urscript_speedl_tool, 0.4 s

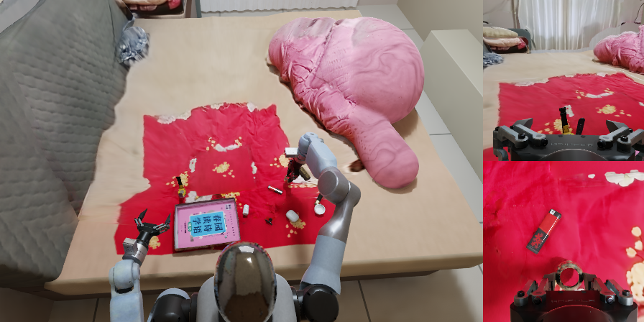R 248 1271 760, -17 99 -1, -7 0 100, 39. L -352 1116 506, 18 28 94, 98 0 -19, 103. Camera 1322, 0 83 56, 100 0 0

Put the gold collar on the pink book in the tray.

speedl(in_tool([0.246, -0.104, -0.031, 0.05, 0.00, -0.22]), a=5) # right
rq_move(255) # right
speedl(in_tool([0.000, 0.000, 0.000, 0.00, 0.00, 0.00]), a=5) # left
rq_move(0) # left
